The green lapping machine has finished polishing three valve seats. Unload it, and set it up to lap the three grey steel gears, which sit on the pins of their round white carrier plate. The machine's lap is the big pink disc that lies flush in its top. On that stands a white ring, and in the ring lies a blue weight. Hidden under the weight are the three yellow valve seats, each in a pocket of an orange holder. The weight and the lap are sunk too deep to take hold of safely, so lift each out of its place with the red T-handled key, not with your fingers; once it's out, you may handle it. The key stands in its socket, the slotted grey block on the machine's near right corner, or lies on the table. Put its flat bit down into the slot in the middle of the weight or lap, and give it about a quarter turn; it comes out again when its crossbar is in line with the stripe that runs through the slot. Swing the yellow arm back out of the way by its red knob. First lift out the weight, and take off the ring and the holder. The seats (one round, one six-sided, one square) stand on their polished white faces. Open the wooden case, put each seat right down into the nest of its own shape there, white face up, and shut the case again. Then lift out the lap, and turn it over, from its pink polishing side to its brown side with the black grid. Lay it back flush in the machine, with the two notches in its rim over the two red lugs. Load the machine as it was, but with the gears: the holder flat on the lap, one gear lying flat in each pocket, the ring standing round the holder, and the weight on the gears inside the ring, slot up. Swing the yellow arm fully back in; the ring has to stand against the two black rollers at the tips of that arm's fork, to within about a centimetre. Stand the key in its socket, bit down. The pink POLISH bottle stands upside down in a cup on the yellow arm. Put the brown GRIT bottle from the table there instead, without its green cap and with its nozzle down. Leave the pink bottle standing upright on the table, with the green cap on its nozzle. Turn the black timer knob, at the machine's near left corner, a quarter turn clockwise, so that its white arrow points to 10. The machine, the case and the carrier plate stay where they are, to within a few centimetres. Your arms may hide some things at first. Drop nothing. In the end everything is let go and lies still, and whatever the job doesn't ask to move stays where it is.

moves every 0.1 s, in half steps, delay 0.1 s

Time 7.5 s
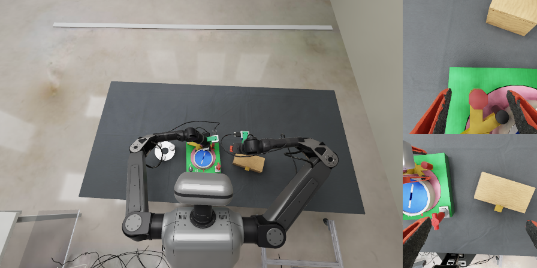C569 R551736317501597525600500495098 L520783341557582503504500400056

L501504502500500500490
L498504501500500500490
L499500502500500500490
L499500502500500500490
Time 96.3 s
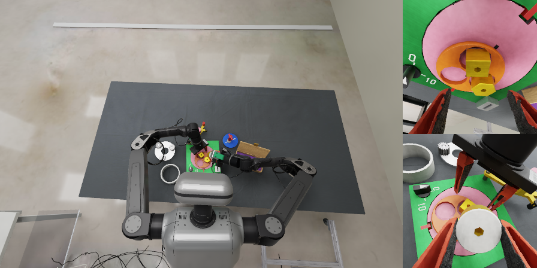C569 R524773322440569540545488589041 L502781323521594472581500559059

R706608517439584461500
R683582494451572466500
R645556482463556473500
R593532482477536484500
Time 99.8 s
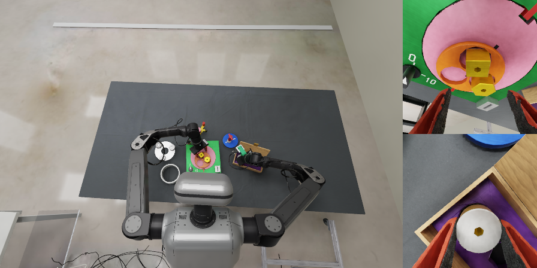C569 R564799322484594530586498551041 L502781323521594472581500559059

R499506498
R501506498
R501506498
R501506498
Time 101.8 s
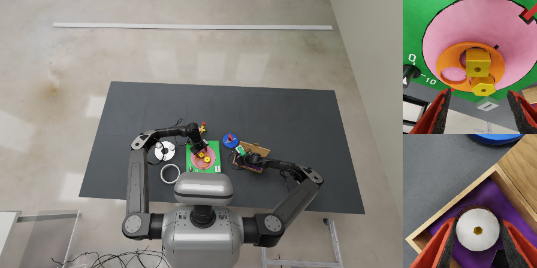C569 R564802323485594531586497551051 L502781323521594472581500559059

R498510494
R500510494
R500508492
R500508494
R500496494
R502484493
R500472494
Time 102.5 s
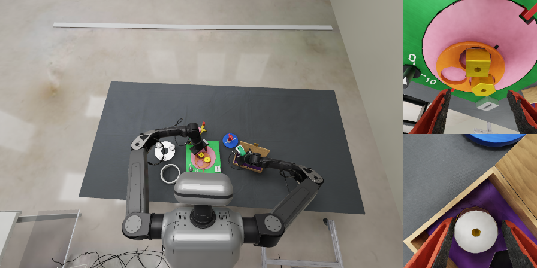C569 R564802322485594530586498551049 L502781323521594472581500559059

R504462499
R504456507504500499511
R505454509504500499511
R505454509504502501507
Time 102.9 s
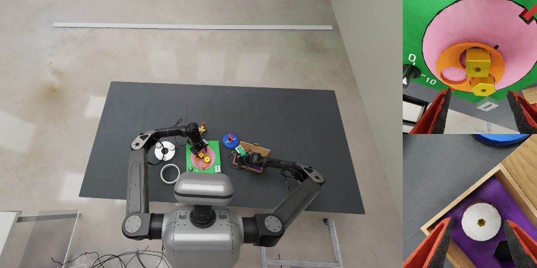C569 R563798321484595528585499552059 L502781323521594472581500559059

R507452509
R508458508
R508470508
R507480509
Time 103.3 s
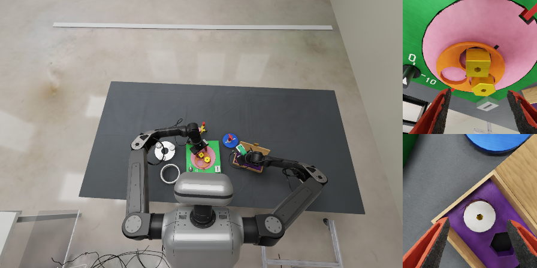C569 R563793321484594529586499552060 L502781323521594472581500559059

R505486505
R505488505
R505488505
R505488505
R505490503
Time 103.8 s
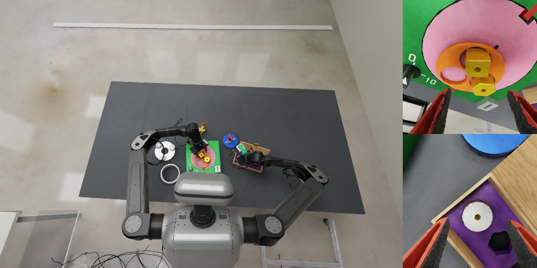C569 R563792322484594530586498551059 L502781323521594472581500559059

R502494501
hold
hold
hold
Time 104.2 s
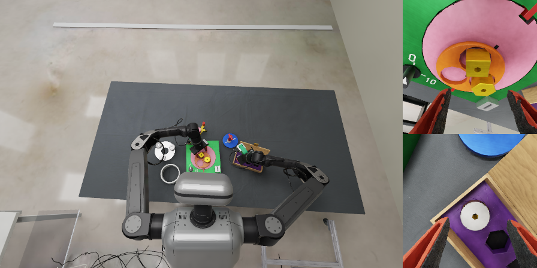C569 R564791322484594530586498551060 L502781323521594472581500559059

hold
L500512500500500500494
L501524502501500498494
L500524500499500498490
L501524502500498500493
L501528504
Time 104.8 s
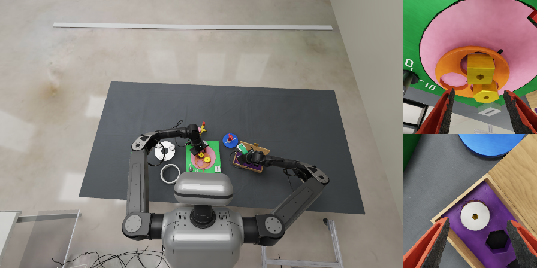C569 R564791322484594530586498551060 L502785323521594472581500559048

L502522501
L504522499
L505522503
L505518503
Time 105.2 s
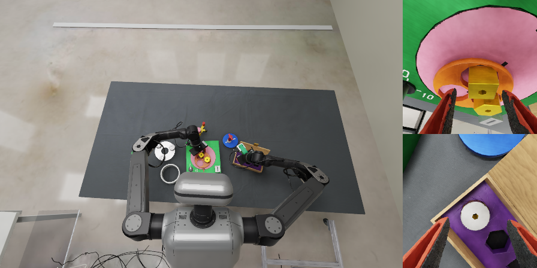C569 R564791322484594530586498551059 L501789323520594473580500560047

L506512498
L506506500
L506504500501502498494
L508502500501500498494
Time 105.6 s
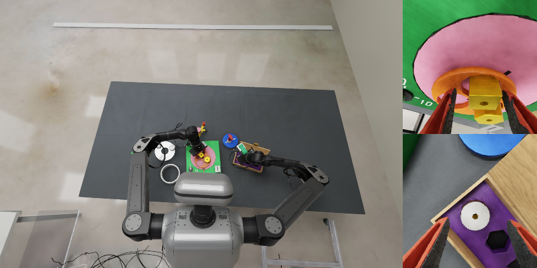C569 R564791322484594530586498551059 L501791323520594472580500560045

L506500500500500500488
L504500501500500500488
L506500500500500500488
L506500498500500500488
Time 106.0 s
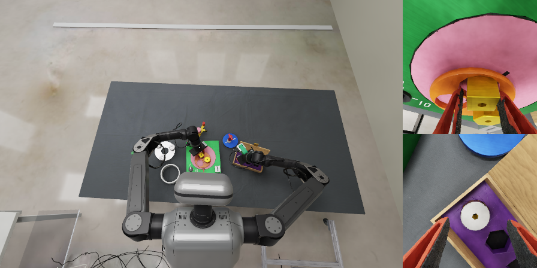C569 R564791322484594530586498551060 L501791323521594473580500560029

L504500499500500500488
L500500500500500500488
L501500502500500500494
L501500502500500500494
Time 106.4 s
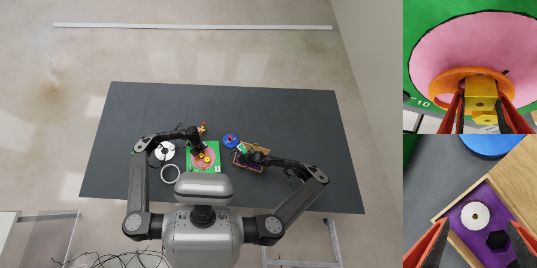C569 R564791322484594530586498551060 L501791323521594473580500560029

L498494501500500500494
L496488501500500500504
L496482501
L496480501
L498472501
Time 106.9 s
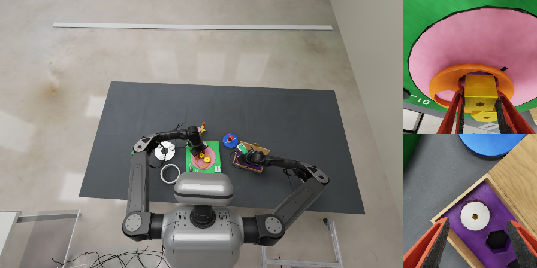C569 R564791322484594530586498551060 L502789323521594473580499560029

L496468501
L495464504
L493466504
L492468502
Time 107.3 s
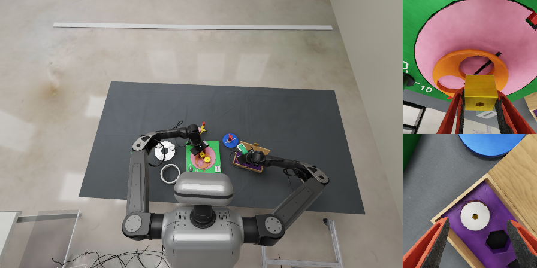C569 R564791322484594530586498551060 L503784323521594473580499559029

L492480502
L492492502
L494498500
L494498500
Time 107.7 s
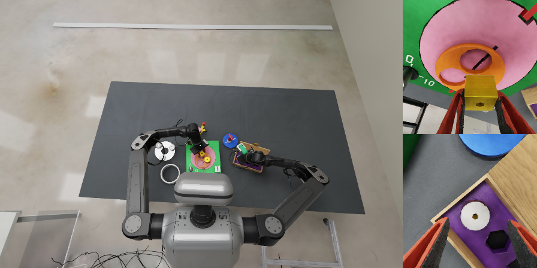C569 R564791322484594530586498551060 L502781323521594473580499559029

L494498500
L494498500
L496498501
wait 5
L501500502504502499500
L507500510510504493500
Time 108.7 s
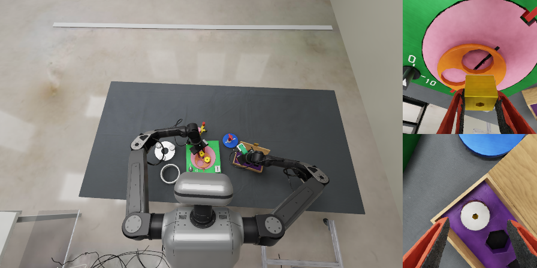C569 R564791322484594530586498551060 L502781323521594473581499559029

L518496520521510486500
L527492530533516478500
L538480531542522472500
L545468529549528468500
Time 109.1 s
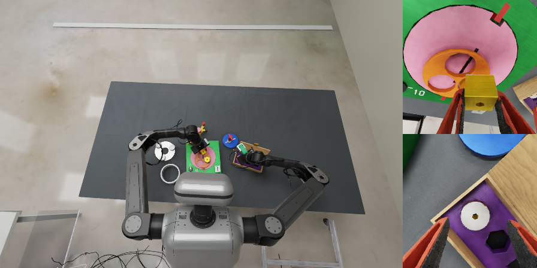C569 R564791322484594530586498551060 L507780328532594489585477548029

L555452524556534462500
L561434512558540457500
L562418497560542454500
L561402479560544454500
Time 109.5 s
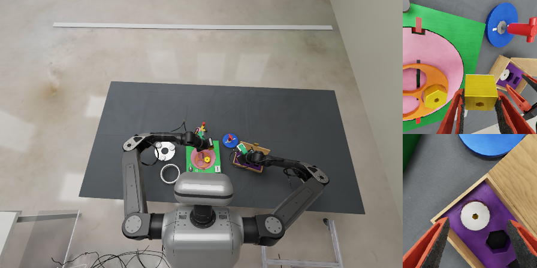C569 R564791322484594530586498551060 L519768331558580513580441509029

L557392457560548454500
L549386437558550455500
L537388423555548458500
L526396414549544461500
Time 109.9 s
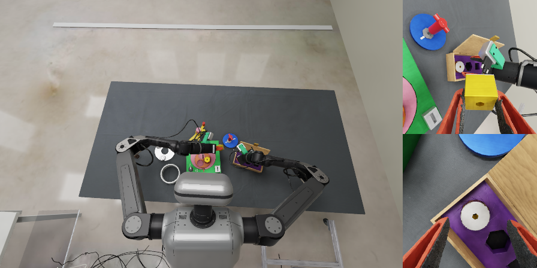C569 R564791322484594530586498551060 L529746320584551516553426458029

L515408413542540465500
L507426419536534471500
L499444438527524478500
L497466461517514487500
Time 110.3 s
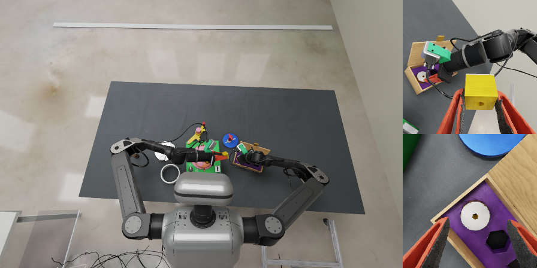C569 R564791322484594530586498551060 L531733307595532506528431433029

L500484484507506494500
L500494494
L501496496
L501496496
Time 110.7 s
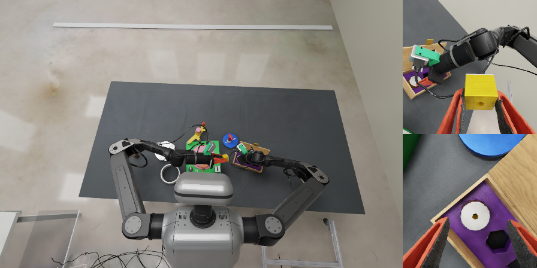C569 R564791322484594530586498551060 L531730304596529504523434429029

L501496496
L501496496
hold
hold
hold
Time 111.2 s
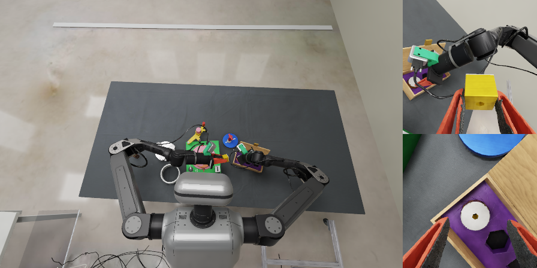C569 R564791322484594530586498551060 L531729303596528504522434428029

hold
R501500498498500499500
R506498492494500500500
R512494484488502503500
R518488476483506507500
R525482470479508508500
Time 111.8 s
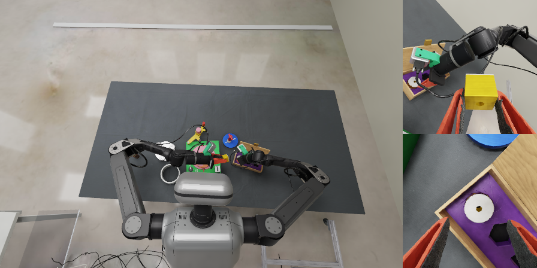C569 R564790318483596522587504550060 L531729303596528504522434428029

R528474467475510509500
R528466465474514511500
R525458464473516516500
R520450461474516518500
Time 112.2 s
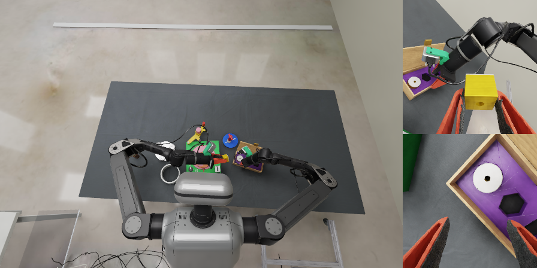C569 R567786310476597506588519543060 L531729303596528504522434428029

R518444462472518520500
R511436464475518523500
R508432471476518525500
R503428474478518527500
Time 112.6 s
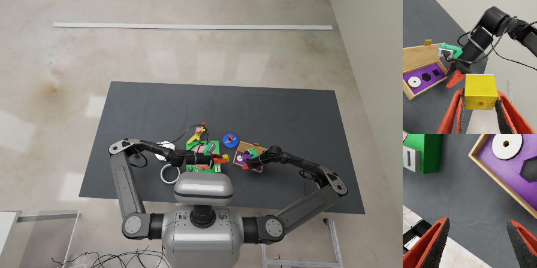C569 R568773299459591487587542526060 L531729303596528504522434428029

R501428481482520526500
R500432484484518523500
R499438488488516522500
R498448494491512519500
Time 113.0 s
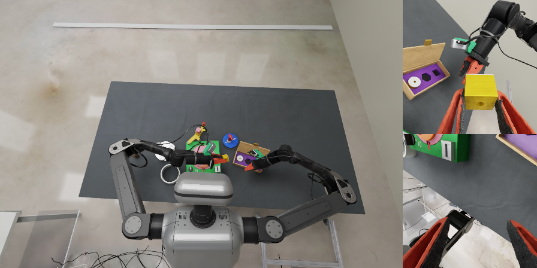C569 R566760295443580481580559510060 L531729303596528504522434428029

R501460498494510514500
R502474501496508509500
R503488503
R502496506
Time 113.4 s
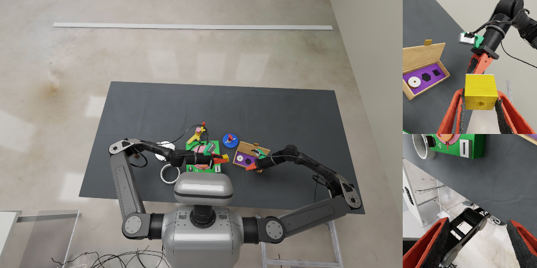C569 R566755294437575481576565505060 L531729303596528504522434428029

R501498504
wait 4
R492494502497504505500
R467476501490510515500
R440452500477520529500
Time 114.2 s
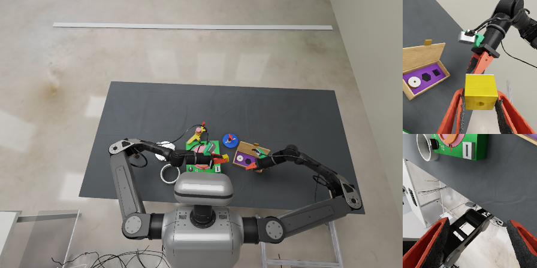C569 R564752294432571482573569501060 L531729303596528504522434428029

R420432504466530541500
R414418512457536545500
R419414521451538547500
R429420530450536543500
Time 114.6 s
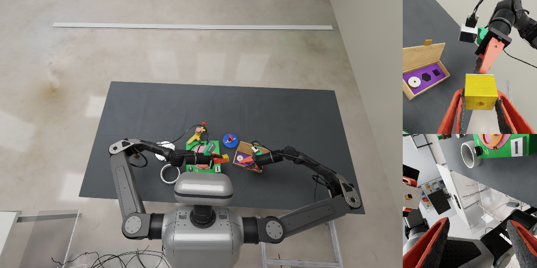C569 R549735299410542488543583464060 L531729303596528504522434428029

R447434533452532536500
R462452529460526528500
R476474517473514516500
R487492504487504506500
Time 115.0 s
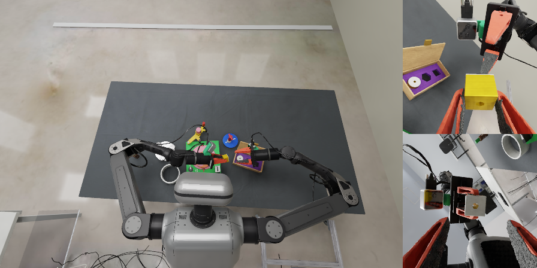C569 R542725305402522498518576438060 L531729303596528504522434428029

R493500498
R495502495
R495502495
R495502495
R495502495
R496502495
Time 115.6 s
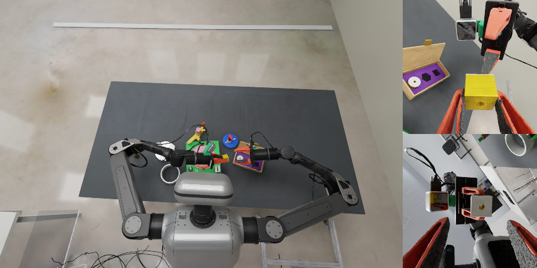C569 R541724306402520498516574435060 L531729303596528504522434428029

R497502497
hold
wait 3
R492504500500500500494
R485506498502500499494
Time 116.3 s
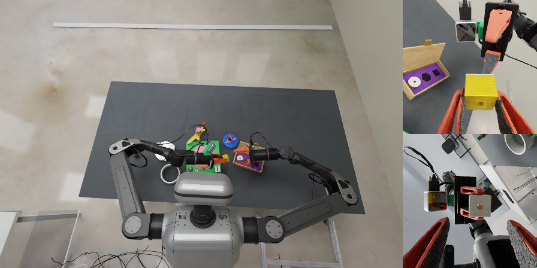C569 R541724305402520498516574435058 L531729303596528504522434428029

R480508495502498499491
R484506496500498500494
R487504497
R487504497
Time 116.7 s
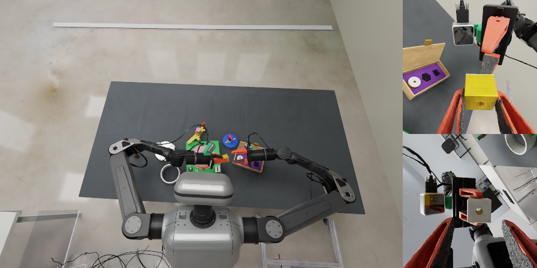C569 R538725305402520498517574435049 L531729303596528504522434428029

R485504498
R487504497
R489504497
R491504498
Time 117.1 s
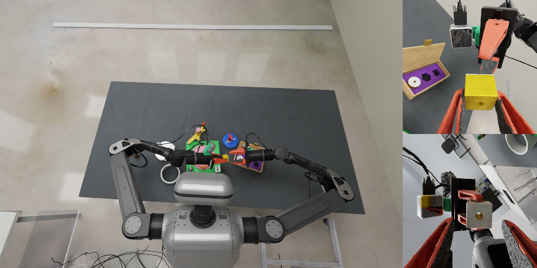C569 R535726305402520498517574435049 L531729303596528504522434428029

R491504498
R491502498
R491502498
R494502500
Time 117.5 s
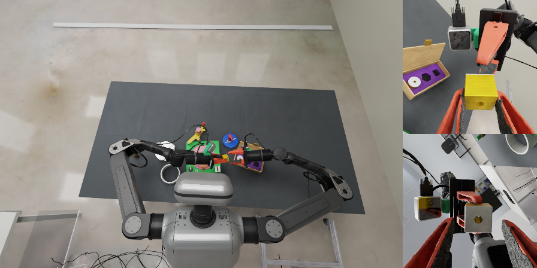C569 R534726305402520498517574435049 L531729303596528504522434428029

R494502500
R494502500
R494502500
R494502500
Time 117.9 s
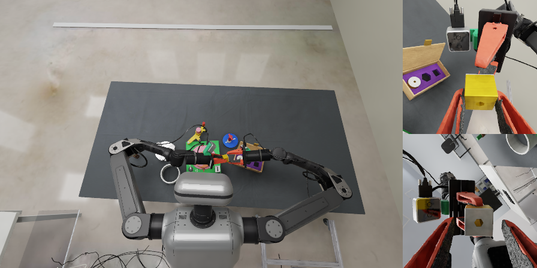C569 R533727305402520498517574435049 L531729303596528504522434428029

R494502500
R493502498
R496502499
R496502499
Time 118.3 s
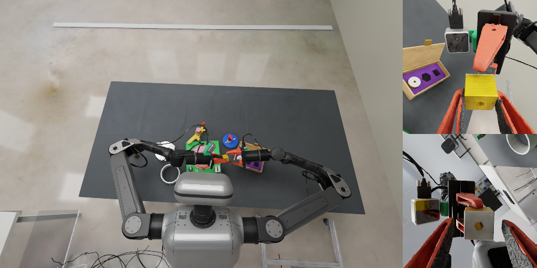C569 R532727304402520497517574435049 L531729303596528504522434428029

R496502501
R496502499
R496500499
R494500500
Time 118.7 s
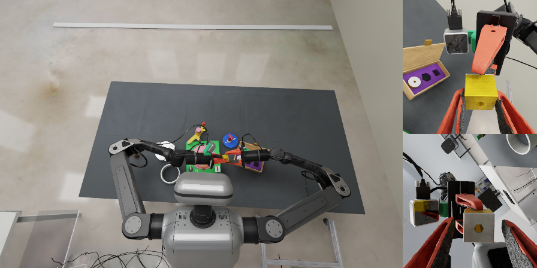C569 R531727304402520497517574435049 L531729303596528504522434428029

R496502499
R498500499502500501494
R500500500502500501494
R500500500500500500488
